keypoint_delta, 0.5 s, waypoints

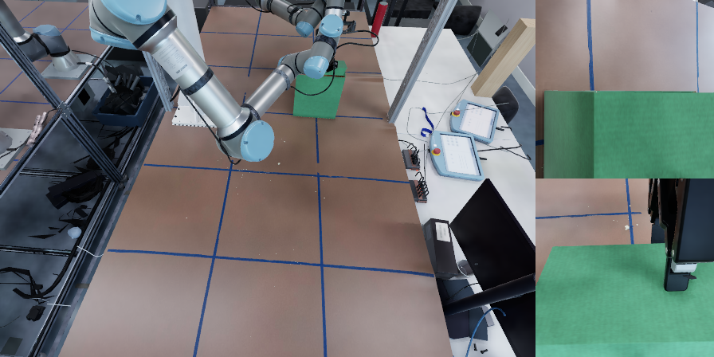R 228 718 1066, 5 89 46, 99 0 -12, 0. L 277 739 1171, -6 85 -53, -9 -53 -84, 80. Camera 995, 0 82 57, 100 0 0

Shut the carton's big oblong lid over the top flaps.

R501505509494499501503500500 L500500500500498497501502504
